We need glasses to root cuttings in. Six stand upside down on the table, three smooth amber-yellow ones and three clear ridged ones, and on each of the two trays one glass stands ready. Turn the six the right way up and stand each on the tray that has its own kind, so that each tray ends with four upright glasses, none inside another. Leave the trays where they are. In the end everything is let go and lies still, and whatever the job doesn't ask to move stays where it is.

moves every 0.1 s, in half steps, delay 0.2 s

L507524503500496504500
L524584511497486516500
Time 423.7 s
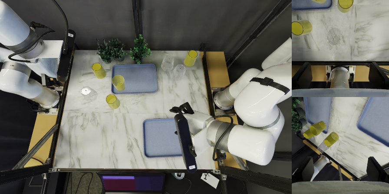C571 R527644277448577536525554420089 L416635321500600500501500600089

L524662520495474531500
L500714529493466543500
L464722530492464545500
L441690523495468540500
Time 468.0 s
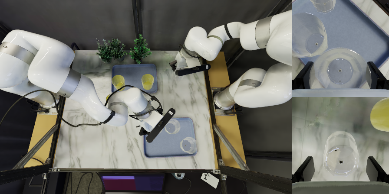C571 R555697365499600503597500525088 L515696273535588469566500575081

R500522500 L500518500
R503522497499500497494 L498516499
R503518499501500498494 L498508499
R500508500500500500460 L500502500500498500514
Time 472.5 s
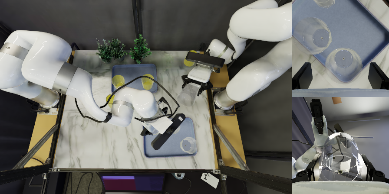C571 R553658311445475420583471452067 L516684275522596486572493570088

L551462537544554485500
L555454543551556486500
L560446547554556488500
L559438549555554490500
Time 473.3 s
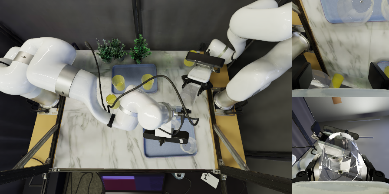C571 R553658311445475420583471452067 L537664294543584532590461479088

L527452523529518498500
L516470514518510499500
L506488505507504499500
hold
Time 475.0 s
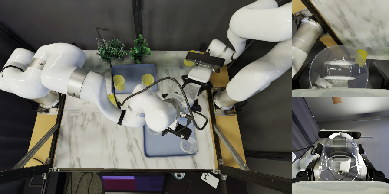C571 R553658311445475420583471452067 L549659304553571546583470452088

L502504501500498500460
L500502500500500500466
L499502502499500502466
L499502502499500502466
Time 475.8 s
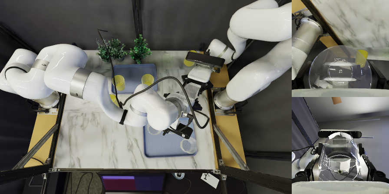C571 R553658312445475420583471452076 L550660305552572546583470453081

R512486521532492488500 L498462495472508513490
R512484521527492488500 L498462490478506510490
R510486520522494490500 L499470488481508509490
R505492513512498497500 L502480496489504504490
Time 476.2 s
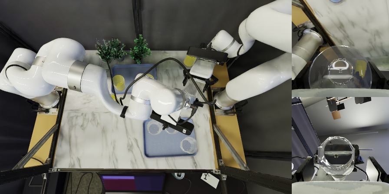C571 R556656314449493414583470453088 L548656303546583530583471453081

R499498506 L504490500
hold
hold
L499496497
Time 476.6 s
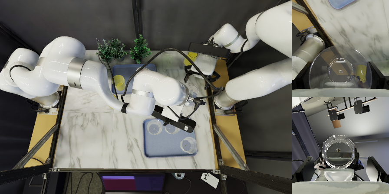C571 R557655316450501413583471452088 L548654303544586524583470453082

L499496497
hold
hold
hold
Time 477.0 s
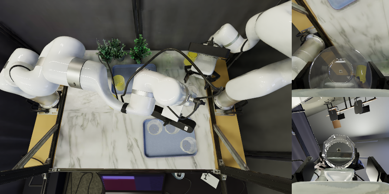C571 R557655317450501413583471452088 L548654303544586524583470453082

hold
R503508503506498496500
R511534518519494491500
R522562543537490486500
R532582574551486480500
R540590609564484477500
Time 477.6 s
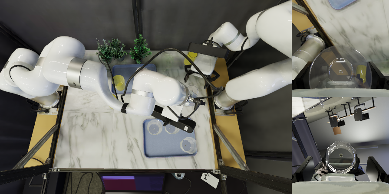C571 R559661320453513413583472451088 L548653303544586524583470453082

R545584645574484477500
R546566671578484479500
R540538689578482483500
R532512687573482485500
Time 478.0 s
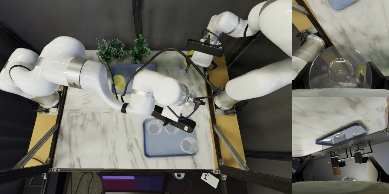C571 R568680345470561427585482450088 L548653303544586524583470453082

R522490667563486487500
R515480630548490491500
R506482578528494497500
R502492529509498500500
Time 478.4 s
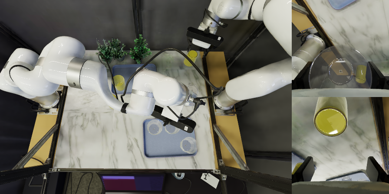C571 R575682382485592464589497455088 L548653303544586524583470453082

R502498505
hold
hold
hold
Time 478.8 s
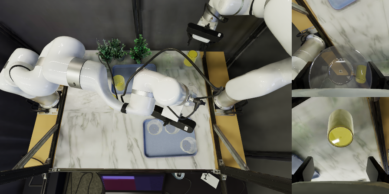C571 R576680389486595471590500457088 L548653303544586524583470453082

L499506488496498500490
L491522458482494501490
L480542420466488502490
L466556392451480506490
L452564374443470509490
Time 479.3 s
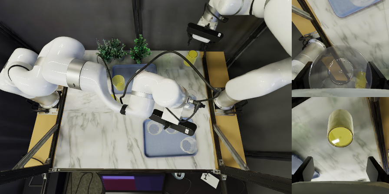C571 R576680389486595471590500457088 L547656296544588516585465460082

L440564373439460513490
L428562379438456520490
L425558395438450524490
L426554413444446527490
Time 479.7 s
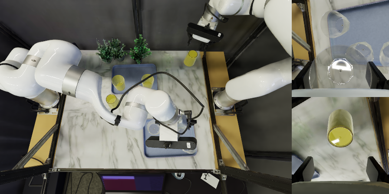C571 R576680389486595471590500457088 L537668268538591485592462501082

L430548437454446527490
L439542456464454525490
L455532474474464519490
L471522491486478511490
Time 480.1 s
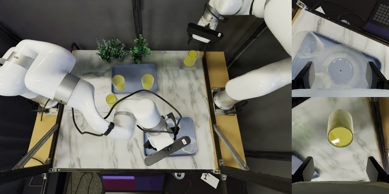C571 R576680389486595471590500457088 L523677251532587463586489549082

L486508498496492505490
hold
hold
hold
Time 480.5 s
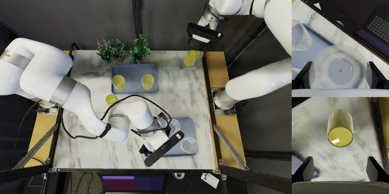C571 R576680389486595471590500457088 L518681249532585459579500561082

hold
R500512500 L500512500
R500524500 L500524500
R500532496500498500500 L500530500
R500532496 L500530500
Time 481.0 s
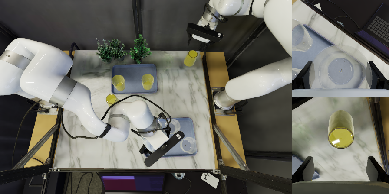C571 R576682389486595472590500457088 L518682249532585459579499561082

R500530496 L500528500
R500530496 L498528499
R499530497 L498530499
R500532496 L500530500
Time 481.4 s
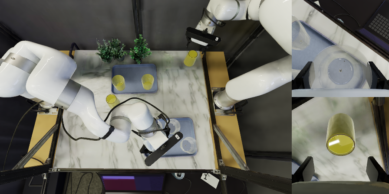C571 R576688389486595472590501457088 L519687249532585459579500561082

R500532496 L499530502
R500532496 L500528500
R499530497 L498528499
R500530496 L498528499
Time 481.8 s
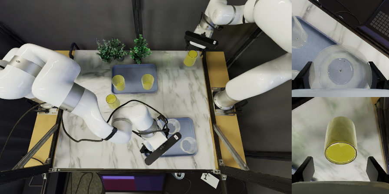C571 R576694389486595472590501457088 L519693249532585459579500561082

R500530496 L500526500
R500530496 L500526500
R499524497500500500494 L500516500
R500518496500500500494 L500508500
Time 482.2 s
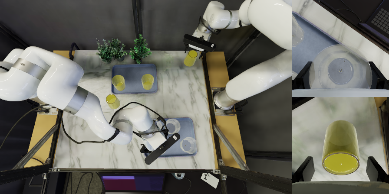C571 R576700389486595472590501457088 L518698249532585459579500561082

R501508498498500499460 L500502500500502500514
R501500498498500499462 L500500500500502500508
R500496500500500500473 L500498500500500500507
R500496500500500500481 L500496500
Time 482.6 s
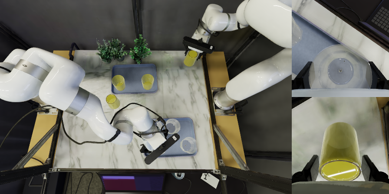C571 R576702389486595472590500457069 L518700248532585459580500560084

R500486500505500498481 L502488501
R500476500509498495481 L500482500
R497472501519496487490 L502480501
R499472502528494482490 L501480503
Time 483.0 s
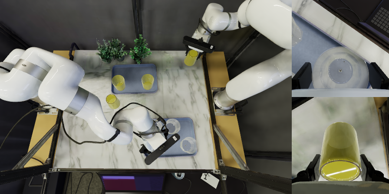C571 R576700389488596474590500457065 L518698248531586459580500560088

R498472499531492481490 L499480502
R498472499531494481490 L500478500
R498472499533494482490 L500480500498500499500
R498472499533494482490 L501480503
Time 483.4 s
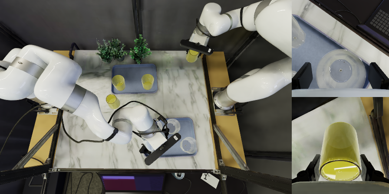C571 R576695390502600493591495459065 L518694248532585459580500560088

R499472497531492481490 L501480503
R498472499529492480490 L500480500
R498472499529492480490 L500480500
R498472499531492481490 L502478501
